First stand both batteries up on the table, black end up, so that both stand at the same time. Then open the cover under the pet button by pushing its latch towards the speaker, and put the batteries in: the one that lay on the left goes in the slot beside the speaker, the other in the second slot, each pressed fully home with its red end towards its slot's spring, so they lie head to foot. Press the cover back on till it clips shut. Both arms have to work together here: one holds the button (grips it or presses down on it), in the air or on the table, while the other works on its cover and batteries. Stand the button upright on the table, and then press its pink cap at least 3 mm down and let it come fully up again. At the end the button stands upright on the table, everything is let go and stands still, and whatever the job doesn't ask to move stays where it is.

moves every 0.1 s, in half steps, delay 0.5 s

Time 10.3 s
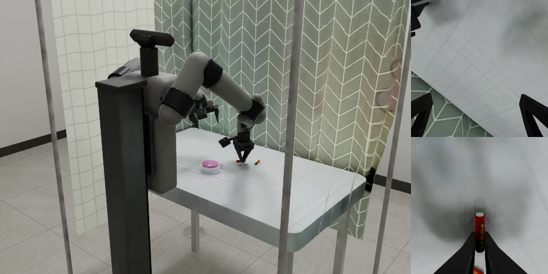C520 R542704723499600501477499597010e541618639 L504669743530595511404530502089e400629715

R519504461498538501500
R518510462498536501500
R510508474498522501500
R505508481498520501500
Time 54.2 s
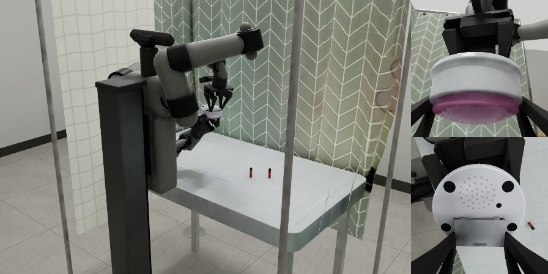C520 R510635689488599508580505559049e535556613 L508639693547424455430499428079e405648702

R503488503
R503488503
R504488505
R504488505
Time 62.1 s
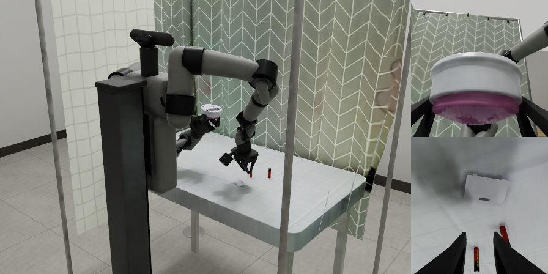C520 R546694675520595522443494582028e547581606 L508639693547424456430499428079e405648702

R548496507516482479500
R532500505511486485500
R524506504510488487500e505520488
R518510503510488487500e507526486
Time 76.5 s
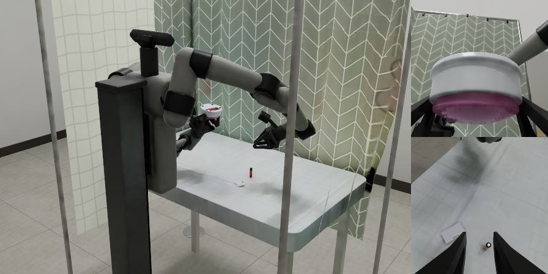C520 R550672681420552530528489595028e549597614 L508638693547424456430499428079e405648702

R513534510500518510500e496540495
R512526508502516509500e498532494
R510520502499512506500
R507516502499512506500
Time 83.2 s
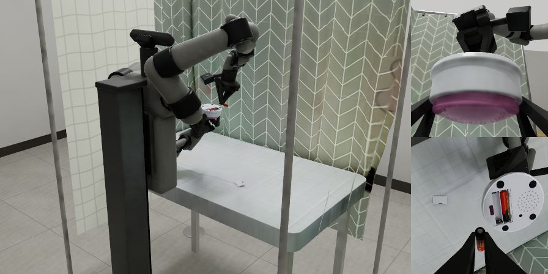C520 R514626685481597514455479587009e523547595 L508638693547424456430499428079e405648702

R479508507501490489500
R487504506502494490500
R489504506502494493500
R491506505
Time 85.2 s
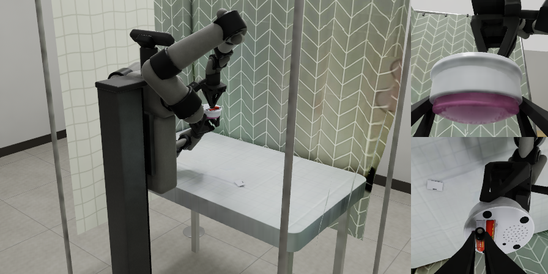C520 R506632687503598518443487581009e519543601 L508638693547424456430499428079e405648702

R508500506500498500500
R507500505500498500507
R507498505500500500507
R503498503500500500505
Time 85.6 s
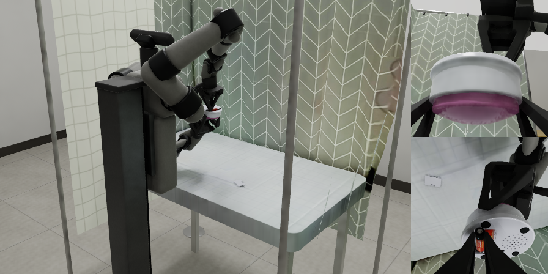C520 R506634688505598520442487580009e517542601 L508639693547424456430498428079e405648702

R503496503
R503496503
R503496503
R511490507
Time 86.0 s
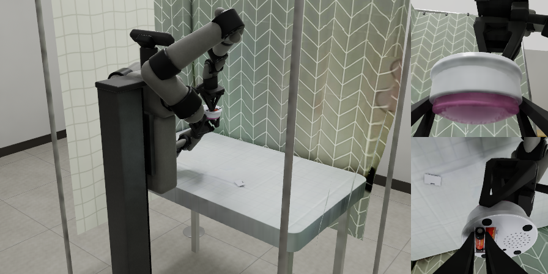C520 R507634689505598520442487580015e518543602 L508639693547424456430498428079e405648702

R519484510
R515486509502500499492
R505494503500500500492
R498506501
R498512501
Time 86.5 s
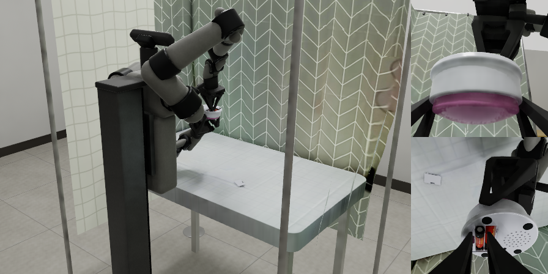C520 R507634689505598520441487580015e518543602 L508639693547424456430499428079e405648702

R500512503
R500510503
R500512500
R500512500
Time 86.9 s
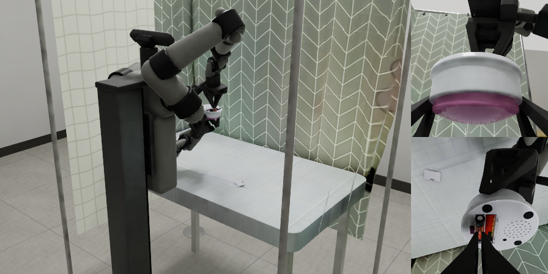C520 R509633690505598519441487580003e518543603 L508639693547424456430499428079e405648702

R500512500
R500512500
R499508498
R500508497
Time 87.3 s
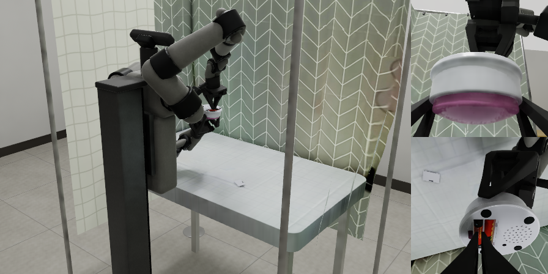C520 R509635691505598520441487580003e519543604 L508639693547424456430499428079e405648702

R499508496
R499508496
R499508496
R499508496
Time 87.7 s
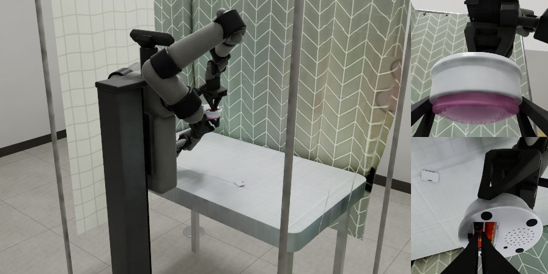C520 R509635691505598520441486580003e519543604 L508639693548424456430498428079e405648702

R499506496
R499506496
R499506496
R499504496
R499504498
R499502498
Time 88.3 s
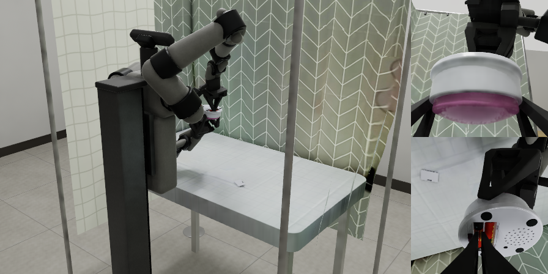C520 R509636691505598520441487580003e519543603 L508639693548424456430498428079e405648702

R499502498
R497502497
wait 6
R502480496
R503458495
R523450484498504501500
R539452478498508501500 L501506504
R559470474500510500500 L500512503
R564492468501510502500 L500512503
R566504464498508501500 L498508501
R562514472500508500500 L498506501
R558528476500508500500e522520479 L500504500
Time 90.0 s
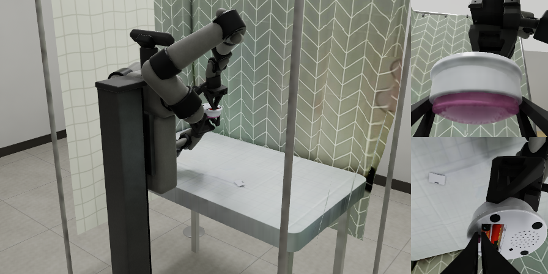C520 R513631686504599516442489581003e519544599 L508637693546423456430499429079e405648702

R554538474500508503500e524522485
R546544480500508503540
R543548486501508502540
R538552489500506500540
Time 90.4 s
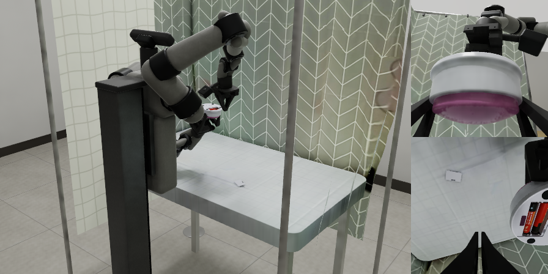C520 R523634679504599513446491584003e521546594 L508638693547423456430499428079e405648702

R536556494498508501528
R529558497498508501517
R526562500498508501506e535534518
R523564502497506500500e539538519
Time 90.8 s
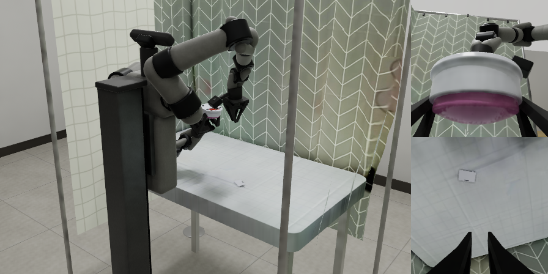C520 R530645674503599511449492586036e525549594 L508638693547424456430499428079e405648702

R518564506498508501500
R519564505500508500500
R512564511500506500500
R510568510497506500500
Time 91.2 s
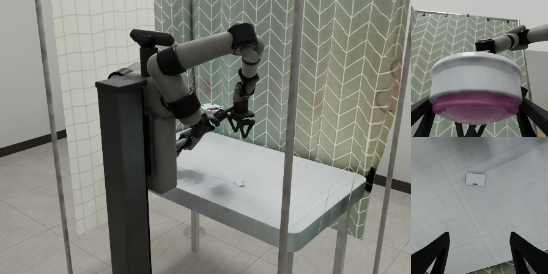C520 R535659671502600507453494588064e530554598 L508638693547424456430499428079e405648702

R509568514497508500500
R506568513498508501500e528552531
R503564513497506503500e527554527
R506552516498506501500
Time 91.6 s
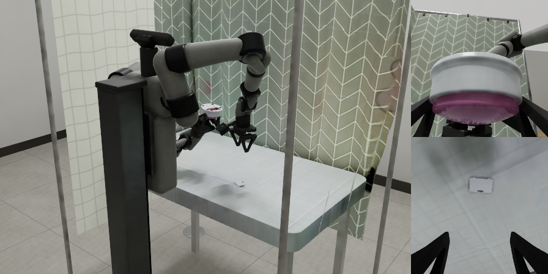C520 R537673671501600505457496590064e537562604 L508638693547424456430499428079e405648702

R510524515
R510518515502506499500
R514518517500506497500
R513522515
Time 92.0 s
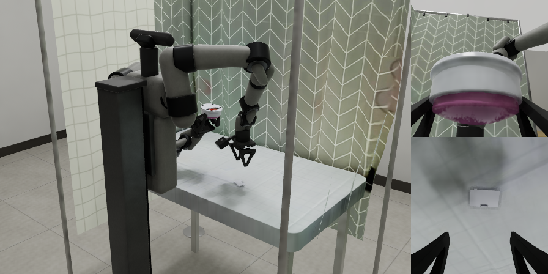C520 R536688671499600502461498592064e542570611 L508638693547424456430499428079e405648702

R507516515500504500500
R513510515
R514506517503506497500
R513502515503506497500
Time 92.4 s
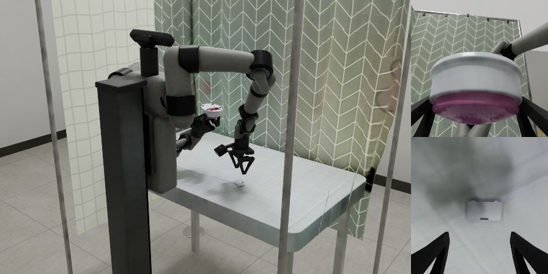C520 R536695671500600500463500593064e544576615 L508638693547424456430499428079e405648702

R511498517
R513498515
R514498517
R516500516
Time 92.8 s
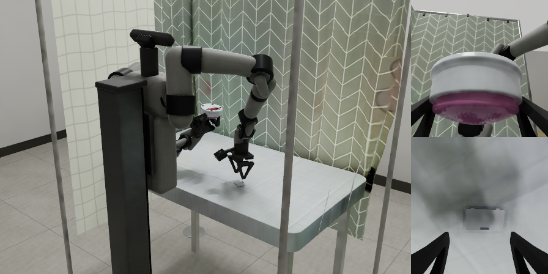C520 R536699671499600498464502593064e545579617 L508638693547424456430499428079e405648702

R516500516
R516496516
R516492516
R516490516
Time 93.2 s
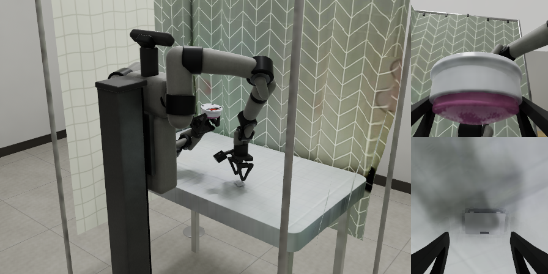C520 R535701671499600498465502593064e545581618 L508638693547424456430499428079e405648702

R516490516
R512492511
R508496506
R505496503
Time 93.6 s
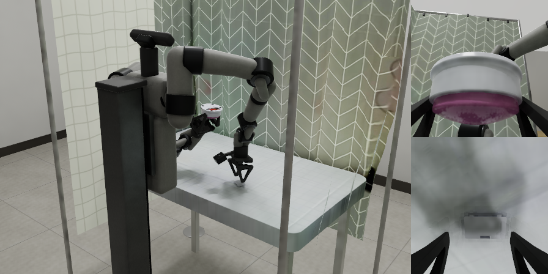C520 R535702671499600498465502594064e545582618 L508638693547424456430499428079e405648702

R505498503
R503498503
hold
hold
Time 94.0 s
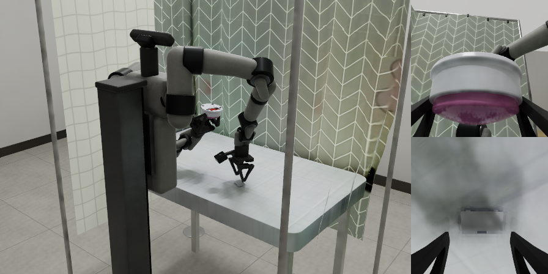C520 R536701673499600499465501594064e545582618 L508638693547424456430499428079e405648702

hold
R500518503500498503500
R499536506
R500540503
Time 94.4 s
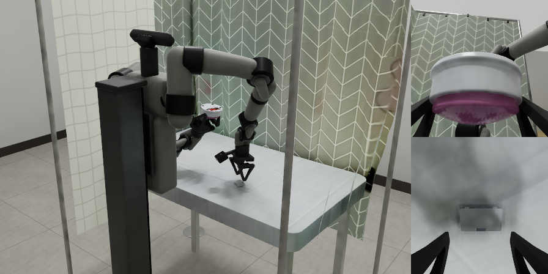C520 R537701673500600499466501594064e545582618 L508638693547424456430499428079e405648702

R489534496498498501500
R493520498
R496514498
R496512495
R496508495
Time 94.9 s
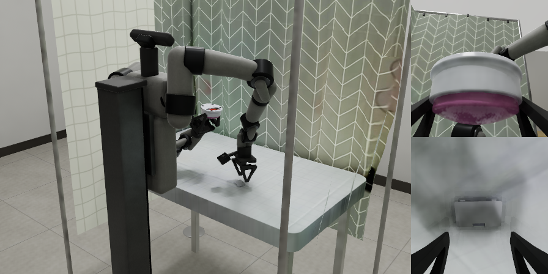C520 R539706674500600500466500594064e546584620 L508638693547424456430499428079e405648702

R495506497498500501481
R496506495498500501481
R496506495498500501490
R496506495
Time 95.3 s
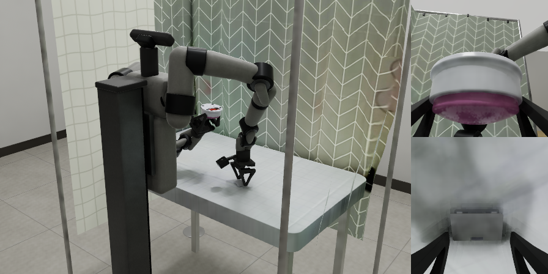C520 R538707675500600500465500594064e546586621 L508638693547424456430499428079e405648702

R496506495
R496506495
R496492495498500501506
R496478495
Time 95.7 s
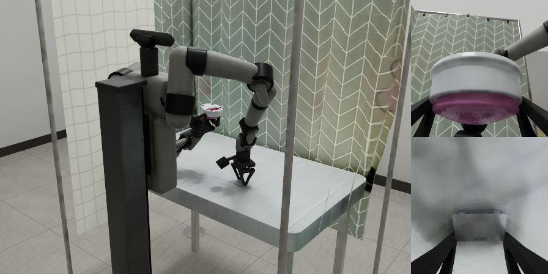C520 R538707675500600500465500594049e546586621 L508638693547424456430499428079e405648702

R501450494
R506430492
R519404485499518498500
R522388477496534495500
R523378478498540494500
R523376481499540493500
R516376482498542494500
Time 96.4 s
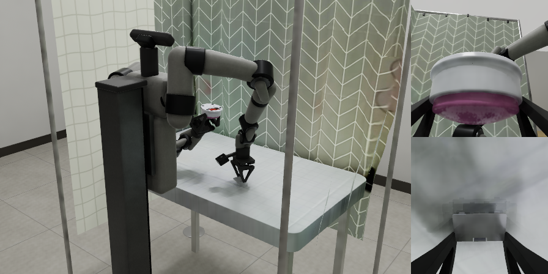C520 R538700675500600501465500594049e545581617 L508638693547424456430499428079e405648702

R511372488499542493500e465448426
R502372493499540493500e462456432
R494378492499540496500
R482380500499540496500
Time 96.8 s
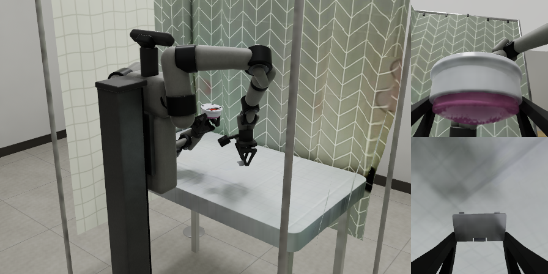C520 R541679670502600497489503599049e541568606 L508638693547424456430499428079e405648702

R474378509499540496500
R454388520498538494500
R442398530498536494500
R428430536497528497500
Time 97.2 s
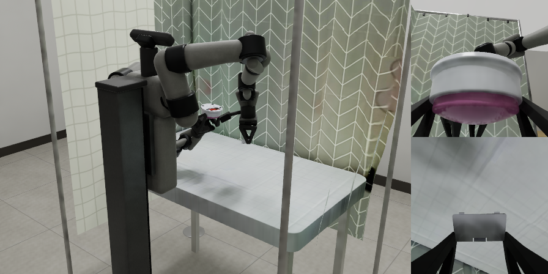C520 R542652668506600493522505597049e533557594 L508638693547424456430499428079e405648702

R433454535497524497500
R435470531496522498500
R457480523497512500500e500494541
R459488529500516497500e504500551
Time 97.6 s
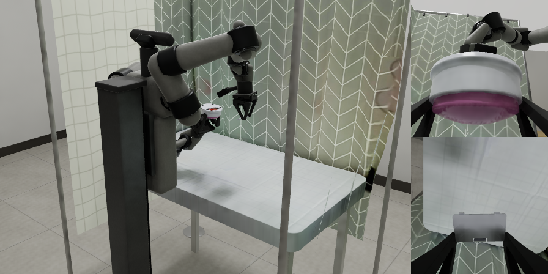C520 R535631673507599491550504587049e528550596 L508638693547424456430499428079e405648702

R452500527496524498500
R439506532494520499500
R462502523497512500500
R476512515499512498500
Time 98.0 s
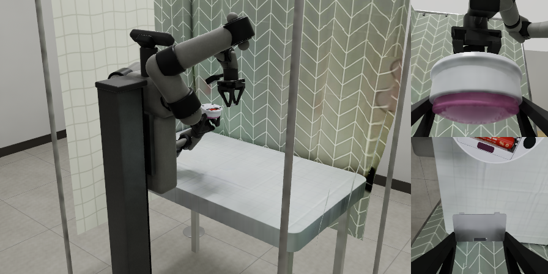C520 R524625679508599489562504579049e526547606 L508638693547424456430499428079e405648702

R478518511499516498500
R472518513497514500500e492506543
R476516509497512503500e483498532
R486508509499510498500
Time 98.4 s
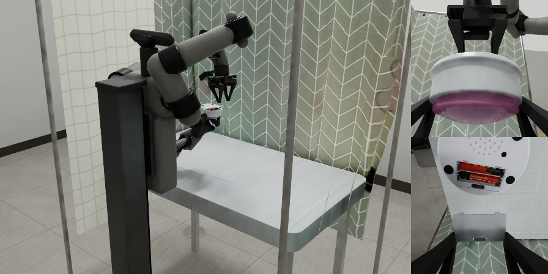C520 R517625684508599486570504571049e526548616 L508638693547424456430499428079e405648702

R488506507499506498500
R487506506500506500500
R491504502e473482504
R494506499e462472498
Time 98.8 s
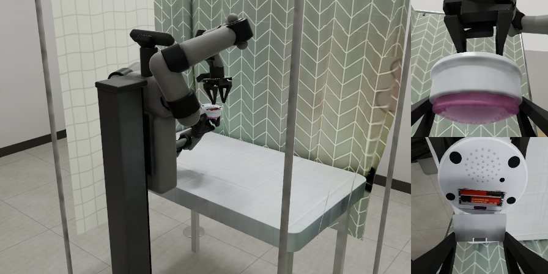C520 R513628687507599485578504562049e526550624 L508638693547424456430499428079e405648702

R498502501
R494502505
R496508501e478486502
R497506500e477486501
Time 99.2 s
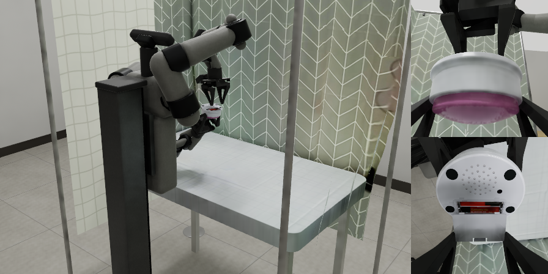C520 R511630688506599484581505559049e525550627 L508638693547424456430499428079e405648702

hold
R494494502
R494498502
R496498501
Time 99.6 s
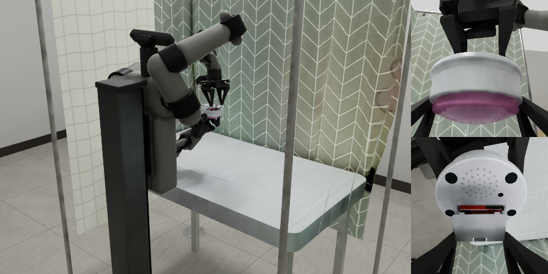C520 R511631688507598484581504559049e521547627 L508638693547424456430499428079e405648702

R497498500
R497498500
hold
hold
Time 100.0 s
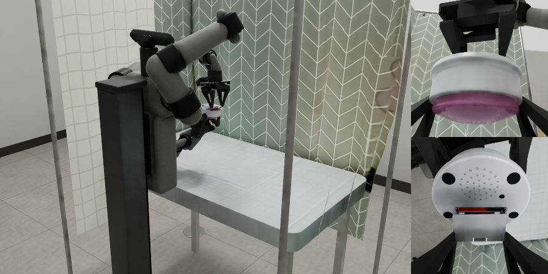C520 R511631688507598484581504559049e519546627 L508638693547424456430499428079e405648702

R502502499508500506500
R505506496516500513500
R509506492518502516500
R508508491512502511500
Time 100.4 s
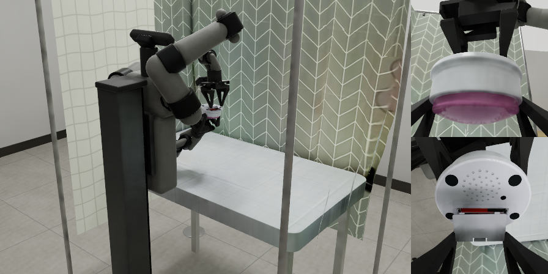C520 R511631688507599485580504559049e520546625 L508638693547424456430499428079e405648702

R503510495
R499514498
R497514497
R499510496e495498507
R499508496e492498506
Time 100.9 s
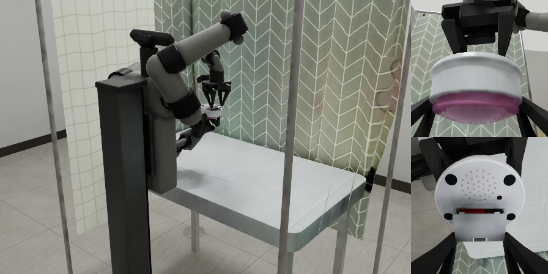C520 R512631688500600496580503560049e523547620 L508638693547424456430499428079e405648702

R499506496
hold
hold
hold
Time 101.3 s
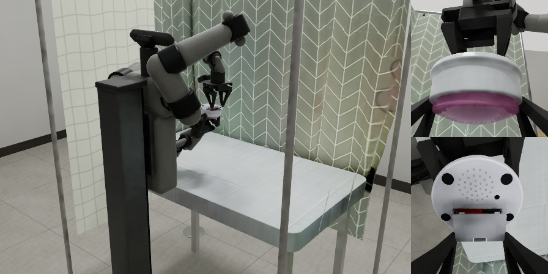C520 R512633688499600496580503560049e523547619 L508638693547424456430499428079e405648702

hold
R500504500
R498504501
R498506501
R500506503
R500506503
R498506504
R498504501
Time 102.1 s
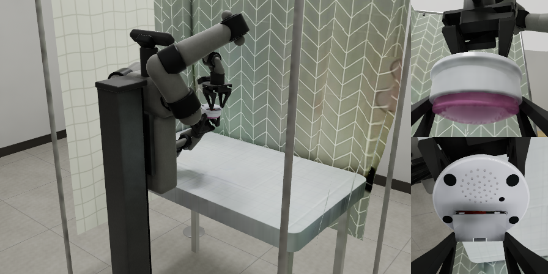C520 R511633688499600495580504560049e523547620 L508638693547424456430499428079e405648702

hold
hold
hold
hold
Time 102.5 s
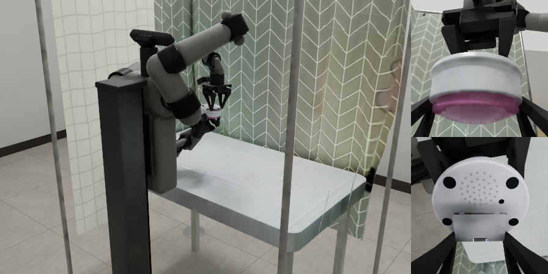C520 R511634689499600496580503560049e523547620 L508638693547424456430498428079e405648702

hold
hold
R502500499
R503500497
R505500496
R503502497
R503502497
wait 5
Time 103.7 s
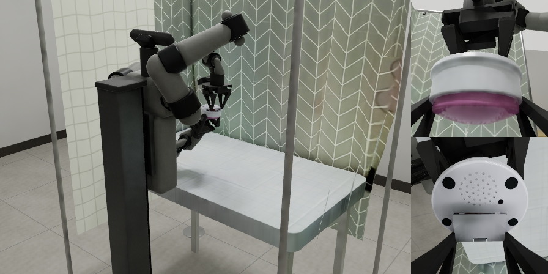C520 R511634689498600496580504559049e523547621 L508639693547424456430498428079e405648702

hold
hold
R502498499499500498516
R502500499499500498516
R500500500500500500511
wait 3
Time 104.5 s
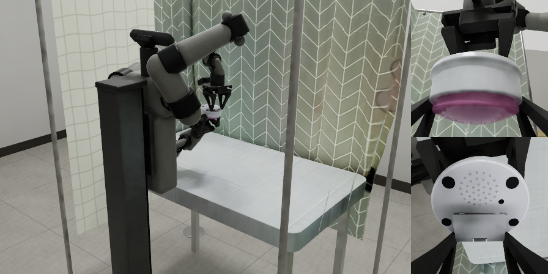C520 R511634688498600496580504560053e523547621 L508639693547424456430498428079e405648702

hold
R500490500
R502480499
R501482502508500504500
R499486506516502510500
R499490508520502515500
R498492507520502515500
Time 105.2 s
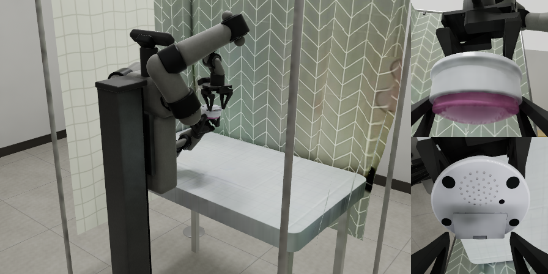C520 R511634688498600495580505560063e523547620 L508639693547424456430498428079e405648702

R495496507513502510460
R495500504504502505460
R495500504501502502460
R495500504501500502471
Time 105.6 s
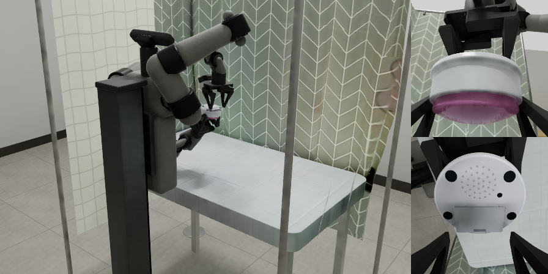C520 R512632688494600503580504560063e524547616 L508639693547424456430498428079e405648702

R497498503501500502487
R497498503
R495508504
R495516504
